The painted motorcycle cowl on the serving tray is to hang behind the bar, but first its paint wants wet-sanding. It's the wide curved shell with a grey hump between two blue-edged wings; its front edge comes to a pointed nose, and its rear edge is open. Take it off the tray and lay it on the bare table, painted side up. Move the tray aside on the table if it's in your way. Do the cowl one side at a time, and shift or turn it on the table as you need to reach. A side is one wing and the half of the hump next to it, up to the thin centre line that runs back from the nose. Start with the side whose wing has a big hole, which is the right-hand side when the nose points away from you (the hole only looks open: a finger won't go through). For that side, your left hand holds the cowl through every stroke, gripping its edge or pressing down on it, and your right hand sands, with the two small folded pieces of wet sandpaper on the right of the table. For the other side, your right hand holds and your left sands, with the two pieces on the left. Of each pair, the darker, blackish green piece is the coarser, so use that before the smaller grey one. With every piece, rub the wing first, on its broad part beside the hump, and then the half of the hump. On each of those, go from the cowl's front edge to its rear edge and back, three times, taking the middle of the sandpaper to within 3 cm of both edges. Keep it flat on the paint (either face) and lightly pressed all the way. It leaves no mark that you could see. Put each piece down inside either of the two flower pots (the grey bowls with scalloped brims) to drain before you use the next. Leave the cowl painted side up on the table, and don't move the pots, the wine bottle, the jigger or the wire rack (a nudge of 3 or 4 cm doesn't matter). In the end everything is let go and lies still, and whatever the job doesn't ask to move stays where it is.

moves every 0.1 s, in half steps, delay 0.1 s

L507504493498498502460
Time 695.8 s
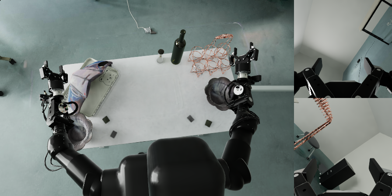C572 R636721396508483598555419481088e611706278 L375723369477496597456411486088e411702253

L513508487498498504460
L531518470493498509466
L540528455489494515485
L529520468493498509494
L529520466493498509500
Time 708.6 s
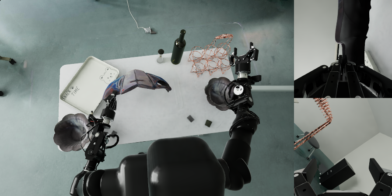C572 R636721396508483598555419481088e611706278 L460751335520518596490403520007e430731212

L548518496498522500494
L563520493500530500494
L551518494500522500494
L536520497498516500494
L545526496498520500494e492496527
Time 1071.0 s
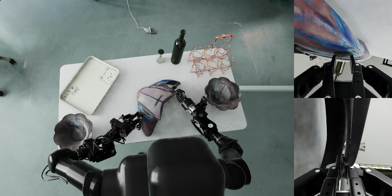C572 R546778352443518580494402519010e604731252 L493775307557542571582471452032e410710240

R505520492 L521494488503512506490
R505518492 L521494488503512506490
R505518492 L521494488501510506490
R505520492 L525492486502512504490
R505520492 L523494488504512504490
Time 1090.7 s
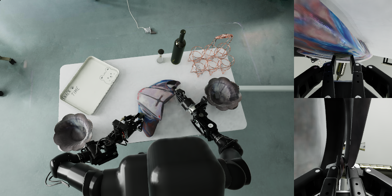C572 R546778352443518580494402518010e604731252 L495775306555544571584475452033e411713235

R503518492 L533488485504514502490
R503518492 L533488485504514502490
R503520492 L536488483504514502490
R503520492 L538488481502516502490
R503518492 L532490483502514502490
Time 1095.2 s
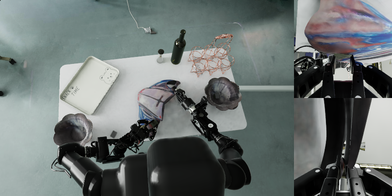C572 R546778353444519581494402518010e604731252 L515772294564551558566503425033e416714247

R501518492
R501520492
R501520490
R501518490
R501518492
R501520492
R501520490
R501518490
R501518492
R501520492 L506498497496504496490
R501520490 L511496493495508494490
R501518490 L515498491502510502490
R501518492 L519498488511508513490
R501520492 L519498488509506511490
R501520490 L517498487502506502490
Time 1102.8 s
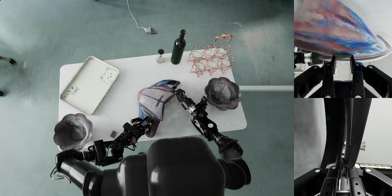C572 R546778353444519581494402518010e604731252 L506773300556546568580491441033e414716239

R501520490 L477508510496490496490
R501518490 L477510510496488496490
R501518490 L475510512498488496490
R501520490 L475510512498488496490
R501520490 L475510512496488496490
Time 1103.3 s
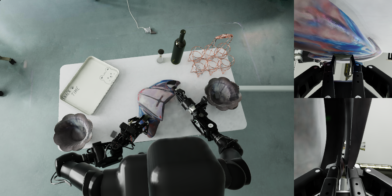C572 R546778353444519581494402518010e604731252 L502774303552545573584485449033e414717235

R501518490 L475512512497488494490e502508476
R501518490 L475512512499488494490e502510474
R501520490 L479512506497490494490
R501520490 L482510504496492496490
R501518490 L481510506498492498490
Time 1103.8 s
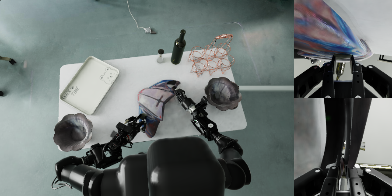C572 R546778353444519581494402518010e604731252 L497775305549543576587478457033e414719231

R501518490 L481510506497494494490
R501520490 L481510506495494488490
R501520490 L479510506495494490490
R501518490 L488508503
R501518490 L494506501
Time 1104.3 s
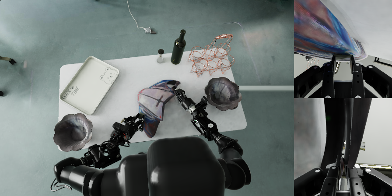C572 R546778353444519581494402518010e604731252 L494776306549542577587470461033e414718230

R501520490 L496506502
R501520490 L496506502
R501518490 L496504502
R501518490 L496504502
R501520490 L496506502
R501520490 L496506502
R501518490 L496504502
R501518490 L496504502
R501520490 L496504502
R501520490 L496506502
R501518490 L496506502
R501518490 L496504502
R501520490 L496504502
R501520490 L496498502
R501518490 L496490502
R501518490 L492472501
R501520490 L492454501504498500490
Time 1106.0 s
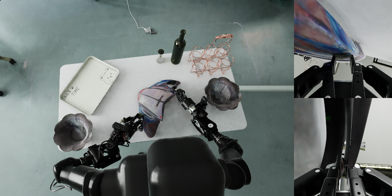C572 R546778353444519581494402518010e604731252 L493776306547544576588470463033e413717229

R501520490 L468454499510494505490
R501518490 L445466491511490507490
R501518490 L456480492510492505490
R501520490 L456490492507492507490
R501520490 L445492491507488509490
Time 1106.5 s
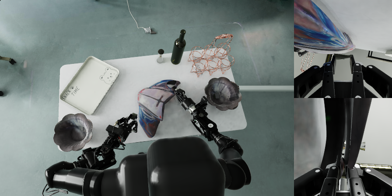C572 R546778353444519581494402518010e604731252 L482771304539543581592478467033e408712225

R501518490 L445494489507490509490e491484465
R501518490 L449506490501492510490e493486467
R501520490 L445522487495492512490
R501520490 L453520490495492510490
R501518490 L452526494493494511490
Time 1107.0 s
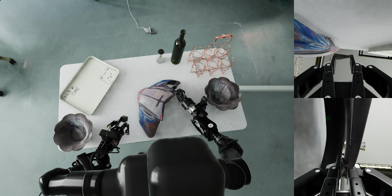C572 R546778353444519581494402518010e604731252 L468775301527547584596488475033e406708219

R501518490 L454536494489494513490
R501520490 L456534496491494513490
R501520490 L464526499493496509490e503502488
R501518490 L470524500493498509490e503504488
R501518490 L478524496494498505490
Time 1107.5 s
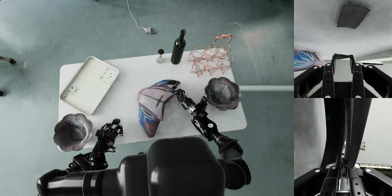C572 R546778353444519581494402518010e604731252 L455784298516558580598498481033e405706217

R501520490 L486516501496498504490
R501520490 L496504506
R501518490 L499502508500500500490
R501518490 L499506508
R501520490 L501506508502500500490e509514487
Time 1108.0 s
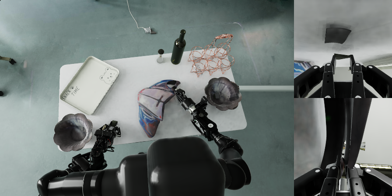C572 R546778353444519581494402518010e604731252 L450790296512563577599501483033e406707217

R501520490 L503502508e511516485
R501518490 L508506503
R501518490 L510508505
R501520490 L509502507
R501520490 L509496507502500496514
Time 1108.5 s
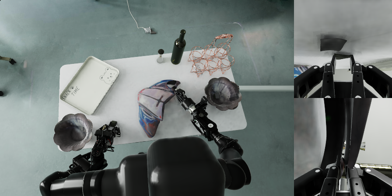C572 R546778353444519581494402518010e604731252 L450792297511563577599502484033e407709215

R501518490 L510496505500500498505
R501518490 L510496505
R501520490 L512496503
R501520490 L510496503
R501518490 L508496503
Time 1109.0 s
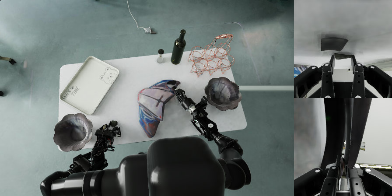C572 R546778353444519581494402518010e604731252 L450793297511563577599502484038e408710215

R501518490 L504496504
R501520490 L504494502
R501520490 L502494502
R501518490 L500496502
R501518490 L498498502e503502490
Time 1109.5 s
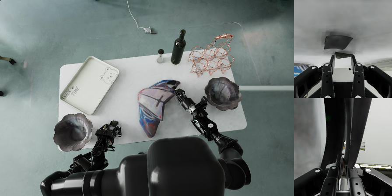C572 R546778353444519581494402518010e604731252 L451792297512563577599501483038e408710215

R501520490 Le503502490
R501520490
R501518490
R501518490
R501520490
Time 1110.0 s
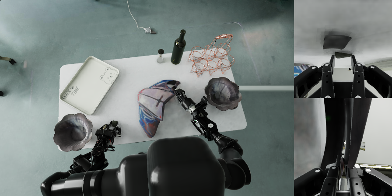C572 R546778353444519581494402518010e604731252 L451792297512563577599502484038e408710214

R501520490
R501518490
R501518490
R501520490
R501520490
R501518490
R501518490 L500500500500500500493
R501520490 L500500500500500500493
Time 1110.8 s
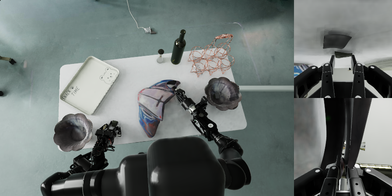C572 R546778353444519581494402518010e604731252 L451792297512563577599502484037e408710214

R501520490 L500500500500500500495
R501518490
R501518490
R501520490
R501520490 L500500500500500500467
R501518490 L500500500500500500467
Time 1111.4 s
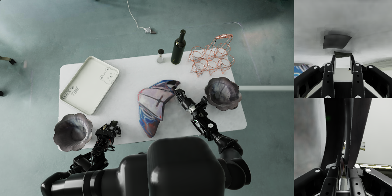C572 R546778353444519581494402518010e604731252 L451792297512563577599501484033e408710214

R501518490 L500500500500500500468
R501520490
R501520490
R501518490
R501518490
R501520490
R501520490
R501518490
R501518490
R501520490
R501520490
R501518490
R501518490
R501520490
R501520490
R501518490
R501518490 L500492500
R501520490 L500486500
R501520490 L496468500
R501518490 L496456500502500500490
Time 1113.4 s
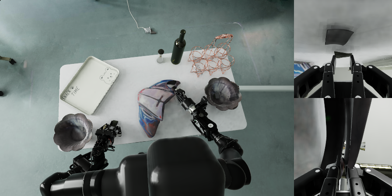C572 R546778353444519581494402518010e604731252 L451789297512563577599501483033e407709214

R501518490 L514444505506504495490
R501520490 L528442506511504491490
R501520490 L549438512518506481490e504498480
R501518490 L565438513522510476490e510510481
R501518490 L569452510518510475490
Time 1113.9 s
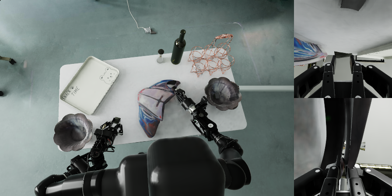C572 R546778353444519581494402518010e604731252 L459775300522552582597493478033e406706212

R501520490 L567464512514508479490
R501520490 L557472511509508485490
R501518490 L561484513503510486490
R501518490 L569494516497512486490
R501520490 L569498516495512486490
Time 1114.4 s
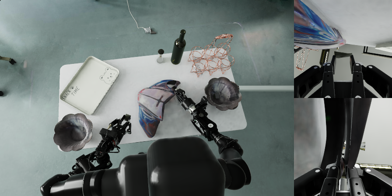C572 R546778353444519581494402518010e604731252 L476768302536541583593480469033e409711213

R501520490 L561508515495510490490
R501518490 L551518512495508494490
R501518490 L543520512494506496490
R501520490 L533516509496504496490
R501520490 L526512506498504496490
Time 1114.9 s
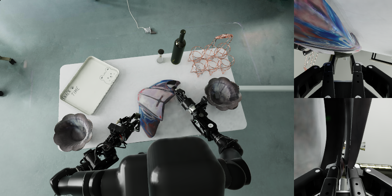C572 R546778353444519581494402518010e604731252 L489771305546542578589472464033e413718218

R501518490 L516514503e507508517
R501518490 L508516503e505506514
R501520490 L504516504
R501520490 L504516504
R501518490 L504510502
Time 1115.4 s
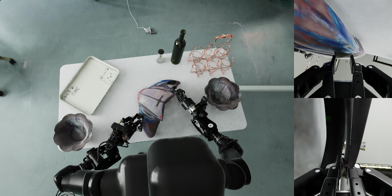C572 R546778353444519581494402518010e604731252 L493774306547542577588470462033e415720221

R501518490 L504508502
R501520490 L504508502
R501520490 L504508502
R501518490 L502508502
R501518490 L502508500
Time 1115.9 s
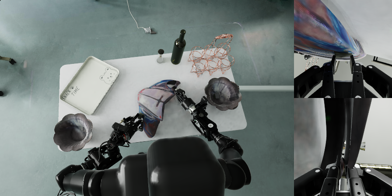C572 R546778353444519581494402518010e604731252 L493776306547542578588470462033e417722221

R501520490 L500508498
R501520490 L498508498
R501518490 L498506496
R501518490 L498506496
R501520490 L500506498
R501520490 L500506498
R501518490 L498506498
R501518490 L498506496
R501520490 L498506496
R501520490 L498506498
R501518490 L500506498
R501518490 L498506496
R501520490 L504502494496504498490
R501520490 L511496491496510496490
R501518490 L517494489498512500490
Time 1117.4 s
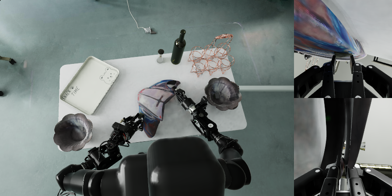C572 R546778353444519581494402518010e604731252 L494776306549541577587469461033e417722222

R501518490 L519494490502512504490
R501520490 L521492488503512506490
R501520490 L521494488501512508490
R501518490 L521494490501512506490
R501518490 L523494490503512506490
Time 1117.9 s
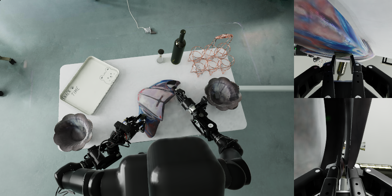C572 R546778353444519581494402518010e604731252 L498774304554543572584474453033e416721224

R501520490 L523494488503512506490
R501520490 L523494486501512506490
R501518490 L523496488501512506490
R501518490 L521496488502510504490
R501520490 L521496488502510504490
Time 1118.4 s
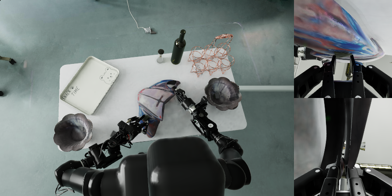C572 R546778353444519581494402518010e604731252 L503773302558544568581480444033e415720227

R501520490 L523496486502512504490e494492526
R501518490 L523496486501512506490e494490530
R501518490 L521496488501512506490
R501520490 L519496488503512506490
R501520490 L519496486503512506490
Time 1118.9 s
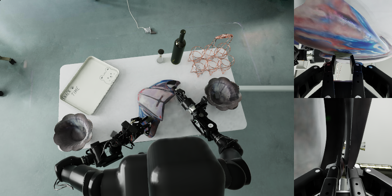C572 R546778353444519581494402518010e604731252 L507772300562546564576485437033e415719231

R501518490 L521496484501512506490
R501518490 L523496486504512504490
R501520490 L521498486504512504490e500492530
R501520490 L521498488503510506490e499490534
R501518490 L519498488503510508490
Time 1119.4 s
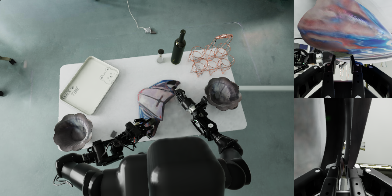C572 R546778353444519581494402518010e604731252 L512772296565548559571492430033e415718235

R501518490 L521498486503512506490
R501520490 L519498486503512506490
R501520490 L517498485503510506490
R501518490 L515498487502508504490e502492526
R501518490 L513500489505506508490e506492531
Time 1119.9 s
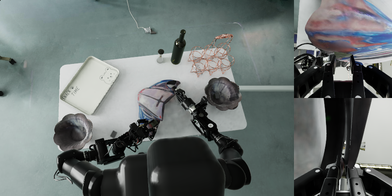C572 R546778353444519581494402518010e604731252 L515772293566550555565498424033e416718239

R501520490 L513500493511506515490
R501520490 L515500493511506515490
R501518490 L513500493505504506490
R501518490 L508502495
R501520490
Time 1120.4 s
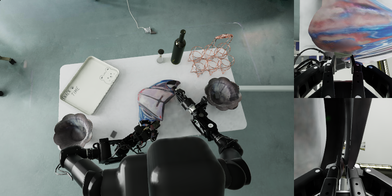C572 R546778353444519581494402518010e604731252 L518772292564552556562509422033e418718244

R501520490
R501518490
R501518490
R501520490
R501520490
R501518490
R501518490
R501520490
R501520490
R501518490
R501518490
R501520490
R501520490 L498502498
R501518490 L498504498
R501518490
R501520490
R501520490
R501518490
R501518490
R501520490
R501520490
R501518490
R501518490
R501520490
R501520490
R501518490
R501518490
R501520490 L494502505502494502490
R501520490 L487500509502490502490
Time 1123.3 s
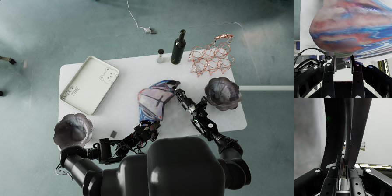C572 R546778353444519581494402518010e604731252 L518772292564552557562509422033e418718243

R501518490 L481500512500488498490
R501518490 L476502518497488494490
R501520490 L474504522497488494490
R501520490 L472504524497486494490
R501518490 L470504524497486494490
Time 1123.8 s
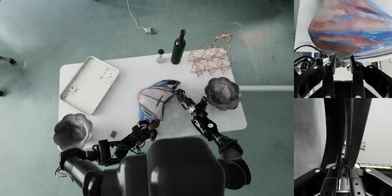C572 R546778353444519581494402518010e604731252 L516772293563550560568503427033e417718241

R501518490 L468504525498486496490
R501520490 L468504525498486498490
R501520490 L470504524498486498490
R501518490 L470504524498486496490
R501518490 L470504522498486496490
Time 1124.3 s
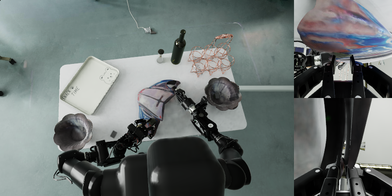C572 R546778353444519581494402518010e604731252 L511772297560548564574496433033e416718238

R501520490 L470506520498486496490
R501520490 L470506518498486496490
R501518490 L470506518498486496490
R501518490 L470508518498486498490
R501520490 L470508518498486498490
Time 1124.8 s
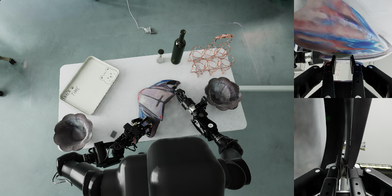C572 R546778353444519581494402518010e604731252 L507773300556546568580490441033e415718236

R501520490 L470508518498486496490
R501518490 L466510519498486498490
R501518490 L468510517496488498490
R501520490 L466510517496486498490
R501520490 L467512515498486498490e500504478
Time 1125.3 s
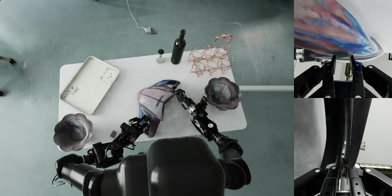C572 R546778353444519581494402518010e604731252 L503773302553545572584484448033e415719233

R501518490 L469512515498486496490e502506476
R501518490 L471510512497486494490
R501520490 L473510512496488496490
R501520490 L473510512498490498490
R501518490 L475510510498490498490
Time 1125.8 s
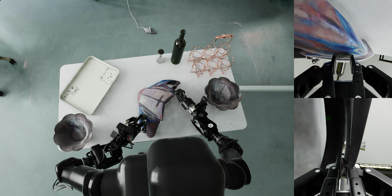C572 R546778353444519581494402518010e604731252 L498775304549543576587478457033e415719230

R501518490 L477508510497492494490
R501520490 L477508510495492490490
R501520490 L475508510497492492490
R501518490 L481508506
R501518490 L488506505
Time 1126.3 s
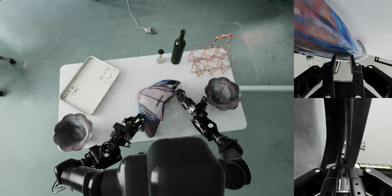C572 R546778353444519581494402518010e604731252 L495776306548541577587470461033e414719228

R501520490 L492506503
R501520490 L492506503
R501518490 L492504503
R501518490 L492504503
R501520490 L492504503
R501520490 L492504503
R501518490 L494504503
R501518490 L494504503
R501520490 L494504503
R501520490 L492504503
R501518490 L492502503
R501518490 L494502503
R501520490 L494504503
R501520490 L494502503
R501518490 L494502501
R501518490 L494502501
R501520490 L494504503
R501520490 L496504504
R501518490 L496504502
R501518490 L494504501
R501520490 L494504503
R501520490 L496504504
R501518490 L496504502
R501518490 L494504501
R501520490 L494504503
R501520490 L496504504
R501518490 L496504502
R501518490 L494504501
R501520490 L494504503
R501520490 L496504502
R501518490 L496504502
R501518490 L492498501
R501520490 L490492501
R501520490 L486476501
R501518490 L484458503
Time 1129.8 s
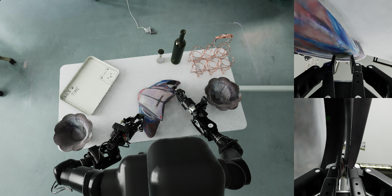C572 R546778353444519581494402518010e604731252 L493776305547543577588470463033e414718228

R501518490 L482452521501502492490
R501520490 L481456535501502488490
R501520490 L479470558501504484490
R501518490 L482486573498506480490
R501518490 L482490571501502484490
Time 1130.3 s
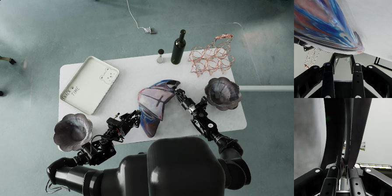C572 R546778353444519581494402518010e604731252 L489770311554541574583460462033e410713230

R501520490 L488490569501502484490
R501520490 L492494570498504480490
R501518490 L490492573500504480490
R501518490 L498492550501502486490
R501520490 L507500537503502490490
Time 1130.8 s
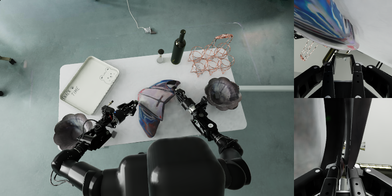C572 R546778353444519581494402518010e604731252 L485771326561535571575446462033e413715238

R501520490 L518508530503502490490
R501518490 L518510530501502492490
R501518490 L518504524501502492490
R501520490 L512498519
R501520490 L513498511
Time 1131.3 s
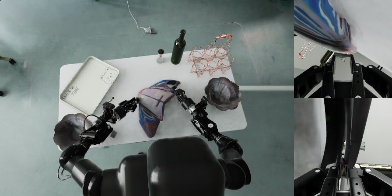C572 R546778353444519581494402518010e604731252 L487776332564532570571441462033e418719242

R501518490 L515498507
R501518490 L516500505
R501520490 L512496505
R501520490 L510494505
R501518490 L510494505
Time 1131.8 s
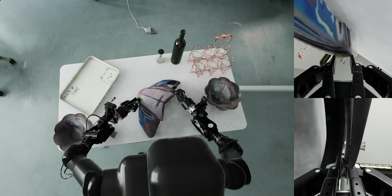C572 R546778353444519581494402518010e604731252 L489778332564532570571441462033e421721243

R501518490 L512496505
R501520490 L512496503
R501520490 L512496501
R501518490 L512496499
R501518490 L512496499
